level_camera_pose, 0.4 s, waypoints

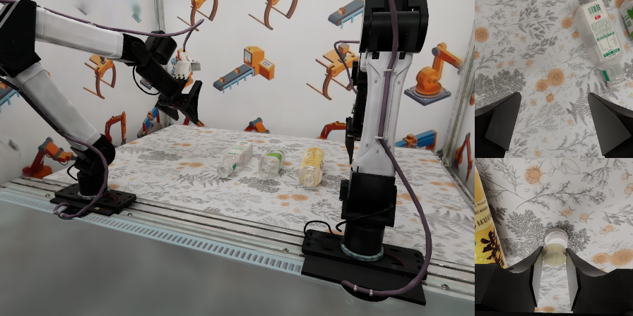R 335 292 795, 8 96 27, 95 1 -30, 29. L -155 196 901, 52 66 54, 75 -4 -67, 89. Camera 358, 0 34 94, 100 0 0
R584573449508596527595501470029 L461549475552566554575496433089

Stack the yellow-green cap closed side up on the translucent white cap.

R584574447507598521594500467023 L461551477548569555575499434090
